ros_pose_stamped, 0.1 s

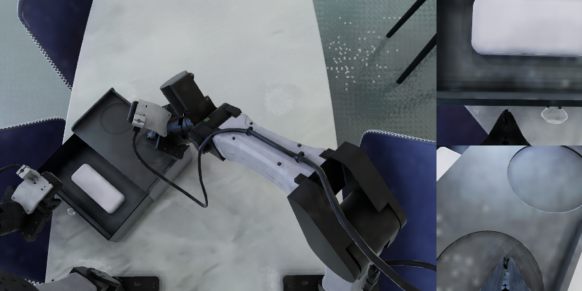R 323 155 84, 13 71 -70, 99 -17 0, 0. L 184 365 43, 38 -31 -87, -62 -78 1, 0. Camera 63 12 725, 35 -1 -94, -1 -100 1
right_pose: {position: {x: 0.3233, y: 0.1552, z: 0.0845}, orientation: {x: -0.704, y: -0.594, z: -0.299, w: 0.249}}
right_gripper: {position: 0.0000}
left_pose: {position: {x: 0.1840, y: 0.3655, z: 0.0425}, orientation: {x: 0.913, y: -0.317, z: 0.240, w: 0.088}}
left_gripper: {position: 0.0000}

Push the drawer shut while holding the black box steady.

right_pose: {position: {x: 0.3217, y: 0.1522, z: 0.0759}, orientation: {x: -0.711, y: -0.594, z: -0.288, w: 0.241}}
left_pose: {position: {x: 0.1920, y: 0.3598, z: 0.0426}, orientation: {x: 0.913, y: -0.317, z: 0.240, w: 0.088}}
